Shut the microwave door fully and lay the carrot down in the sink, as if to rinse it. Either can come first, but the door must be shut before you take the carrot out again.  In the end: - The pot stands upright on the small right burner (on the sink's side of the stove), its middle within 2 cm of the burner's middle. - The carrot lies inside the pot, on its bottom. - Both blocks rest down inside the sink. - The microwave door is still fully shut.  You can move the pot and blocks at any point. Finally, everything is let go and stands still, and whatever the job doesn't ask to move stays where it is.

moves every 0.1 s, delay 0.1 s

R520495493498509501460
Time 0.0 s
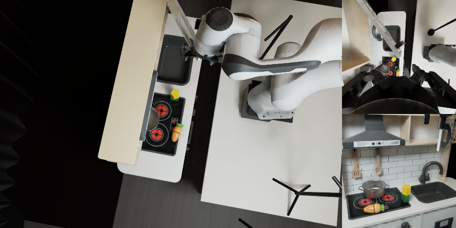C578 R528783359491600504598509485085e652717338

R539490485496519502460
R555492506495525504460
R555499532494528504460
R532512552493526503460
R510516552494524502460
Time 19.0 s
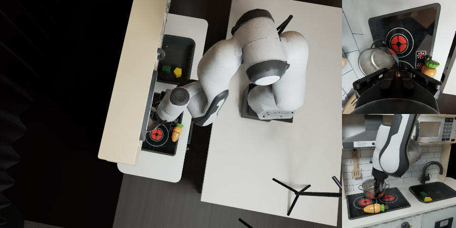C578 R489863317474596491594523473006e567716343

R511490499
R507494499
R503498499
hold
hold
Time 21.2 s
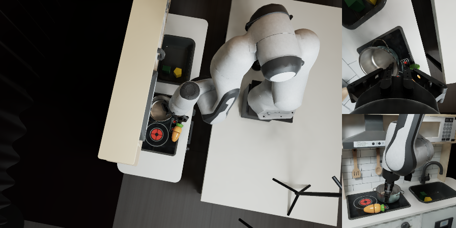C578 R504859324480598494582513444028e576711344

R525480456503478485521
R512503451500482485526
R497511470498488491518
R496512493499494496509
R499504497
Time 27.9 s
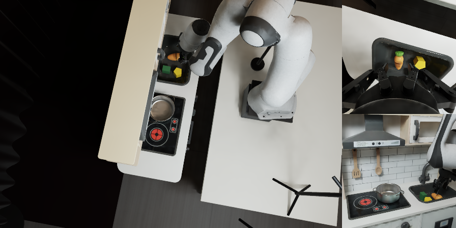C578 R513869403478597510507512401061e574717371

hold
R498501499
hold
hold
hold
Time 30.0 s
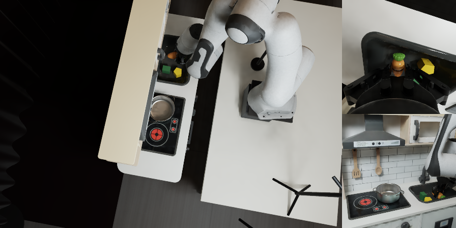C578 R510877404476597511508513401035e566724376

R506487496
R503496498
hold
hold
hold
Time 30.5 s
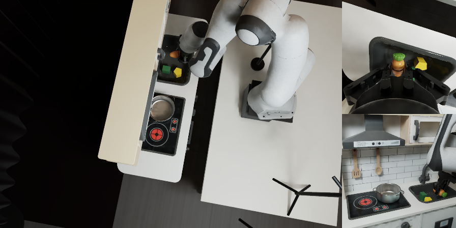C578 R512871402477597510508513401035e571719373

hold
R496489485
R493477470499500499490
R490464452498500499490
R490460448498500500490
R490465448498500501490
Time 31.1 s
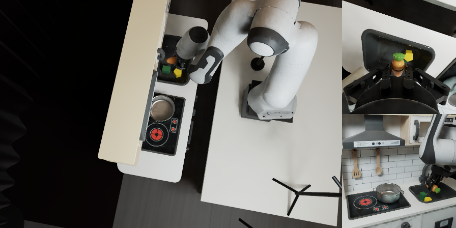C578 R509864392477597509509511401035e576713363

R490470446498500501490
R487479442497499500490
R487486441496499499490
R485495439495500498490
R482498437495500498490
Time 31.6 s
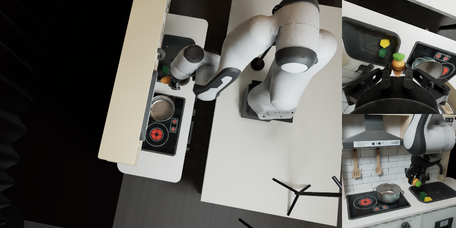C578 R501850360476597503510506401035e589707348

R483500440496500499490
R483501443497500499490
R488512464
R492522482
R495532499
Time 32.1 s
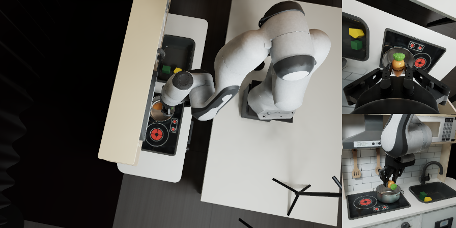C578 R494852333478597498511500401035e582709344

R496532499
R498522498
R498514500
R499505501
hold
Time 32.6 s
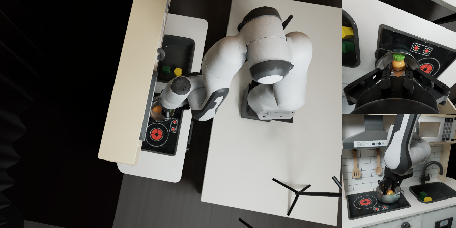C578 R493864333477597498511500401035e569715344

hold
hold
hold
hold
R500499500499500500514
R500498500499500500509
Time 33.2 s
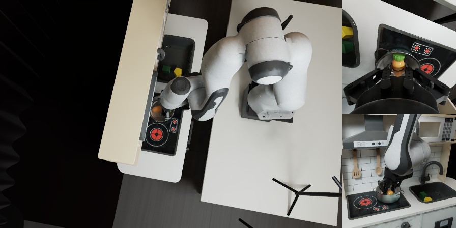C578 R493864333477597498511500401035e571714343

R508476498500500500516
R517455495500500500510
R530452486500500499531
R535468482500499499526
R521491486500499499524
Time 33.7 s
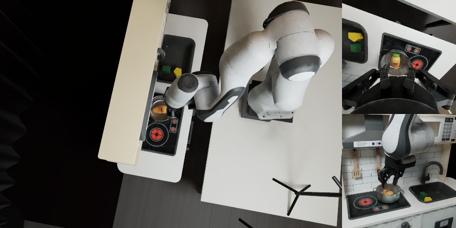C578 R500849330477597498511500401055e587707343

R506498496500500500517
R497501504500501500508
R499502502
hold
hold
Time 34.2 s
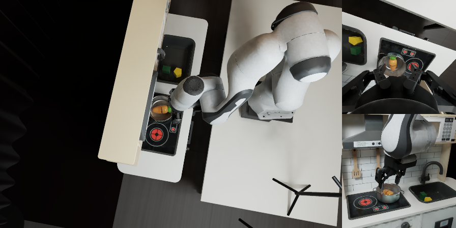C578 R503847328477597497511500401076e593706342

hold
hold
hold
hold
hold
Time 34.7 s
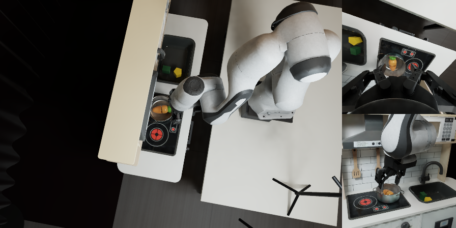C578 R503848327477597497511500401076e593706342

hold
hold
hold
hold
hold
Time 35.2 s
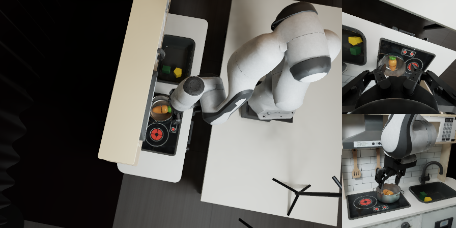C578 R503848327477597497511500401076e593706342

done
